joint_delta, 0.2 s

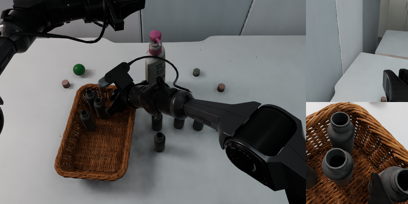R joints 44 132 -91 0 10 -2, 425 115 81, 50 51 -70, 71 -71 0, 30. L joints -10 117 -104 88 -58 -82, 487 39 362, 41 -90 -16, -91 -41 0, 9. Camera 3 2 696, 55 1 -84, 0 -100 -1

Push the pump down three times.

R501506505516493481489 L500500500500500500499
